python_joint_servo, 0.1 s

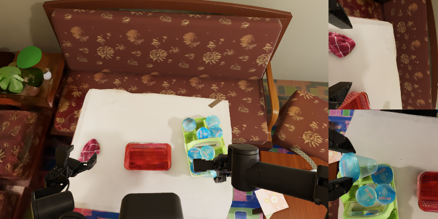R joints 24 -123 -21 -148 -57 50 30, 303 -246 167, 7 4 -100, 99 8 7, 53. L joints 23 12 29 -155 -5 73 -47, 367 333 157, 78 -20 -59, -25 -97 1, 108. Camera 58 -40 1220, 45 3 -90, 6 -100 0
right.servo_j([0.422, -2.141, -0.362, -2.582, -0.994, 0.872, 0.522])
right.gripper.move(0.053)
left.servo_j([0.398, 0.216, 0.501, -2.698, -0.092, 1.281, -0.827])
left.gripper.move(0.108)

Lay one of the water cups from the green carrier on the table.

right.servo_j([0.206, -1.932, -0.131, -2.632, -0.893, 0.814, 0.595])
right.gripper.move(0.041)
